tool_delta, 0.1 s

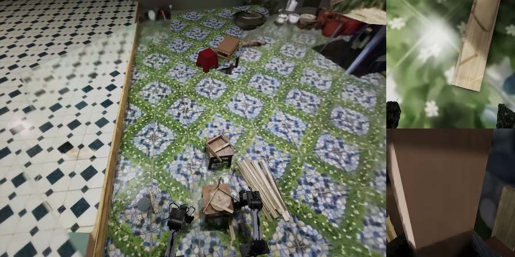R 328 1796 387, -73 64 -22, 65 76 3, 35. L -32 1780 343, 38 86 34, 74 -6 -67, 79. Camera 1897, 0 81 59, 100 0 0

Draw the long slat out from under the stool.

R500476496515501505465 L518529524497513517501
